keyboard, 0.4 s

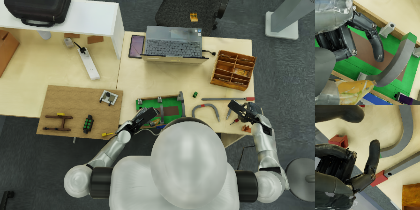R 446 1277 400, -34 93 11, 34 1 94, 28, tips 27 109 126, 18 143 135, 2 107 74, -19 110 78, -39 109 74. L 4 1192 351, 88 47 -9, 8 -34 -94, 31, tips 55 -111 115, 59 -148 129, 28 -105 67, 7 -114 72, -12 -119 68. Camera 1323, 0 94 33, 100 0 0

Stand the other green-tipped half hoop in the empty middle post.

R> d16 f6 w5 e2 l2 x1 L> a1 r2 w1 z6
